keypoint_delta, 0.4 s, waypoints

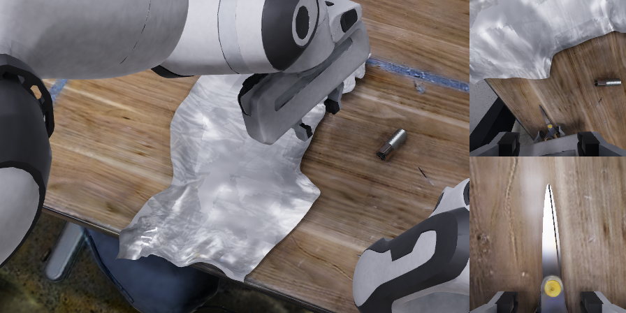R 280 861 258, 0 100 0, 44 0 90, 50. L 112 672 420, 30 91 -30, 71 0 70, 45. Camera 889, 0 88 47, 100 0 0

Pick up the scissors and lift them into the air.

R498512504498500496503500503 L499500499497500498503500504
